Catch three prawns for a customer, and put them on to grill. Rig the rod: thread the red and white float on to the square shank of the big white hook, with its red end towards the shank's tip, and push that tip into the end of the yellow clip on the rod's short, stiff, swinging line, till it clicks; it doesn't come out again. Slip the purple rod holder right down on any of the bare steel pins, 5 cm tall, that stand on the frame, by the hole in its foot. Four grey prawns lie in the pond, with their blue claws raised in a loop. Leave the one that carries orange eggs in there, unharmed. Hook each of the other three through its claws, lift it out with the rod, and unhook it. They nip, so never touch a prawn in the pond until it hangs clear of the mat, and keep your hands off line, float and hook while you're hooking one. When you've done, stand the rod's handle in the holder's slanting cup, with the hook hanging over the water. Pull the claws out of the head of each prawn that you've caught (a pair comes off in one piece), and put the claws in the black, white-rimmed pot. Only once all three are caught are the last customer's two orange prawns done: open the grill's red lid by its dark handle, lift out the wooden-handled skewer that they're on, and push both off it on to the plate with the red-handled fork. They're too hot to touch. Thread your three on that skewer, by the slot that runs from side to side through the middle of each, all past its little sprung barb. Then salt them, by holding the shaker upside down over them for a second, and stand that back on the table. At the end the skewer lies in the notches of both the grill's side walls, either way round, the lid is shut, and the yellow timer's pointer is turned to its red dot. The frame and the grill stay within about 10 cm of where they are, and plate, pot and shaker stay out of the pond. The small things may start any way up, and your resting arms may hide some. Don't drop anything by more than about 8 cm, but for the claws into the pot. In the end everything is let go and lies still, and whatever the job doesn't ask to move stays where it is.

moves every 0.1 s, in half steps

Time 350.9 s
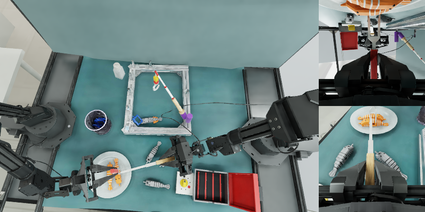C568 R502689262413544476474503597015 L462671255590534526474496596013

R510476507500500507490 L503504510
R508476507500498507490 L502504509
R508478507502498506490 L502502509
R509478508 L502502509
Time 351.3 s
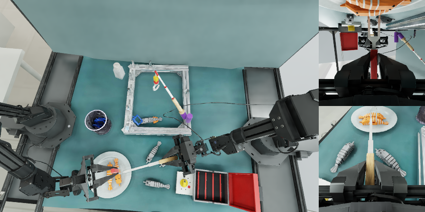C568 R505689263413543476474502597015 L462672256590534526473496596013

R509478508 L502502509
R503480508500500507490 L502502509506500498490
R498480507500500507490 L502502509
R494482505 L502502509507500500490
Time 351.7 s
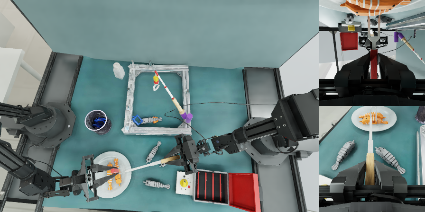C568 R507688263413543476474502597015 L462671256590534526474496596013

R494482505 L500502510
R495484504 L502502509
R494482505 L502502509
R492480503 L502502509
R492480503 L502504509
R494484505 L500502507
R492482503 L502504509
R494482505 L502502509
R492482503 L502502509
R494482505 L502502509
R492482503 L502502509
R492460503 L499466511501498502490
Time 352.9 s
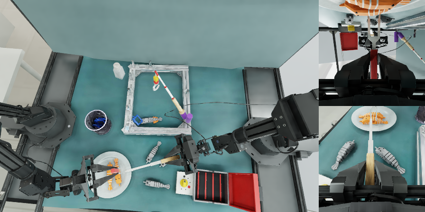C568 R507688263413543476474502597015 L462671256590534527474494596013

R494442505 L494430509501498504490
R492428503 L481436512488492514490
R494428505 L470462507477488525490
R492446503 L464486505473486531490
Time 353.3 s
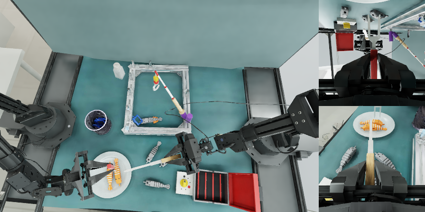C568 R507680263413543475474502596015 L459663259584545529469497595013

R492464503 L461496502473486533490
R491476504 L458502502471486535490
R490478503 L460504500470486533490
R490478503 L461508502472486532490
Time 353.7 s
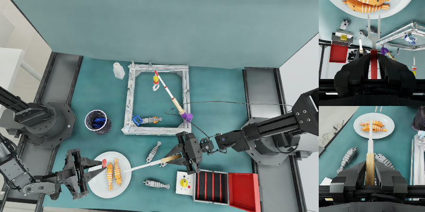C568 R507679263413543475473501596015 L452664261570566528460503592013

R488478504 L461510505473486533490
R488478504 L462510504471486535490
R488476504 L462512504471484535490
R490478503 L464514502470484533490
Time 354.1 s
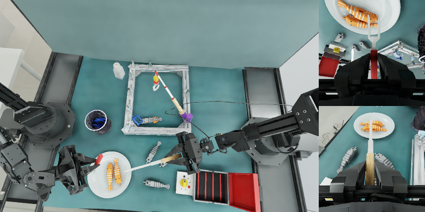C568 R507679263413543475473501596015 L445667263552583522451507587013

R488478504 L464514502473484533490
R488478504 L463516501473486533490
R488478504 L460518503473486533490
R488478504 L459522506473484533490
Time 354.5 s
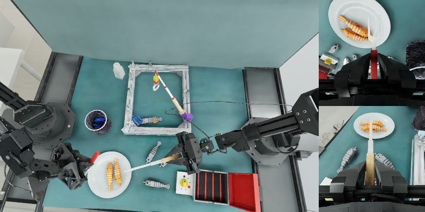C568 R507679263413543475473501596015 L439670264532594512442510581013

R489478506 L458528507474484535490
R490478503 L458530507472484536490
R488478504 L456532506472484536490
R490478503 L456534508474482535490
